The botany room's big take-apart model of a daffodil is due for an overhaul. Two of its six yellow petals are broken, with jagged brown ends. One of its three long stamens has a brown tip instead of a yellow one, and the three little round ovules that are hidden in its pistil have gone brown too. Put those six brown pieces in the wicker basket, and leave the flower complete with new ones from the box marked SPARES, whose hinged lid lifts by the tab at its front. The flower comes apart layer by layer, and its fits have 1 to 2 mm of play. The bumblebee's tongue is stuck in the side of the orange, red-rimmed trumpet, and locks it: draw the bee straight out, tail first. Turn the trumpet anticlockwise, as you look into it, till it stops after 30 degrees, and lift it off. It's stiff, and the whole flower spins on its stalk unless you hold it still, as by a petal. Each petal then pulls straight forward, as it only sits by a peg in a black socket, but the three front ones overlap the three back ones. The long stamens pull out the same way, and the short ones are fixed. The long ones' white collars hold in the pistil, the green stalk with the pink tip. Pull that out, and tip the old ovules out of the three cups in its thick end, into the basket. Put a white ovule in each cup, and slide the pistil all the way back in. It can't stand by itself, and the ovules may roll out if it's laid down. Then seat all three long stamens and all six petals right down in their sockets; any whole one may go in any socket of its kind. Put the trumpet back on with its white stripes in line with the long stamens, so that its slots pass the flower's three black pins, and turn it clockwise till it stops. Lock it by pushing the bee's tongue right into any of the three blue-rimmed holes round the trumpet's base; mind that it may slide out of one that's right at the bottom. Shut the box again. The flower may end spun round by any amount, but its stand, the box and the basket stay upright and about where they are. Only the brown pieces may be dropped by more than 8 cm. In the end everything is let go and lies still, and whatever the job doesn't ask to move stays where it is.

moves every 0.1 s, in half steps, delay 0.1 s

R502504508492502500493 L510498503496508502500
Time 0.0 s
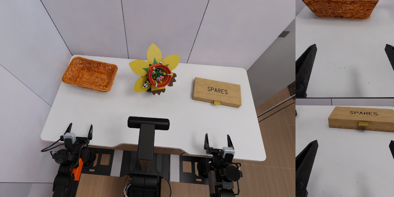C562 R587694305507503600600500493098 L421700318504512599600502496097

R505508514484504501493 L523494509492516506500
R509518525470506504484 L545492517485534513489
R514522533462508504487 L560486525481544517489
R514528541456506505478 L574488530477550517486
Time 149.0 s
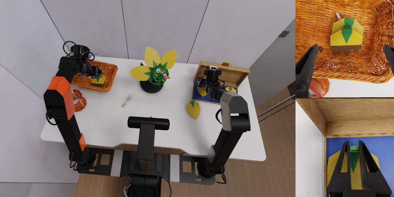C562 R590708391516567572597503476013 L429691389506589546600496494092

R420466404530522536490 L606474434501494452500
R416462399535526546490 L616468427501494448500
R412468397534528560490 L620468421495494444500
R412474399534530574490 L618470419491492442500
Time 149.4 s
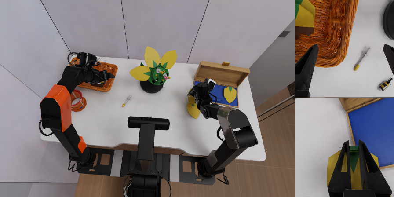C562 R574704373514556582583539460013 L451689377536582545591458504092

R412478399529526578490 L615480417481490443500
R410480399523520579490 L615486413473492443500
R401476410518514577490 L615494411465500450500
R389476418518506573490 L613500407459508456500
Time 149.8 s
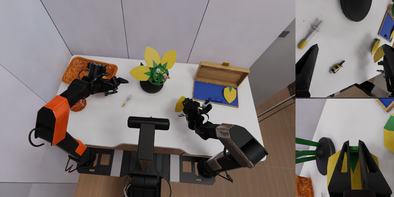C562 R557701354504545589537582457013 L474686362563568537565427523092

R378478433516504577490 L611506407460522462500
R370484441511504582490 L609510406464532468500
R373492459504502570490 L595514416474536471500
R378498471501502560490 L586518423483540475500
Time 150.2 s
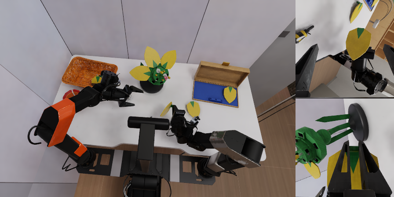C562 R538695342490533594486593466013 L493685346582556514549420535092

R411504485500502540490 L559518447489530483500
R439510491499498522490 L540516464491520490500
R472510498498500508490 L519512483496508496500
R488504499 L508506492
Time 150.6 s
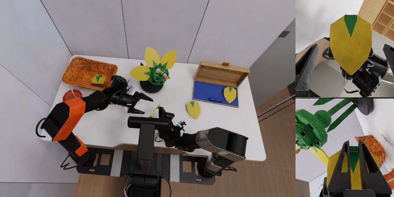C562 R519694339482528594456583467013 L506686335590543491544416532092

R494502498 L502504496
R496502496 L502502498
R498502496
R498502496
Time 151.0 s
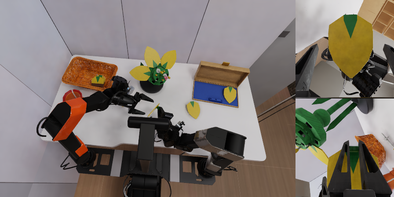C562 R519694339482528594455583467013 L506687335590543491544416532092

hold
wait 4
L510504497
L518508497
L526514497500500502500
